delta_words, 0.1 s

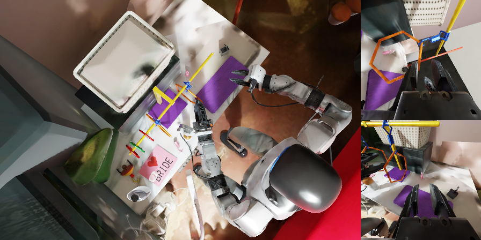R 193 1024 298, -91 32 27, 29 1 96, 20. L 67 1016 199, -18 -14 97, 26 -96 -9, 24. Camera 1170, 0 99 14, 100 0 0

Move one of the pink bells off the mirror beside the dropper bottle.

R left 11 down 7 away 2 tipnear 1 cw 2 tipright 2 close 1 L right 4 up 12 near 20 tipnear 1 tipleft 2 close 1
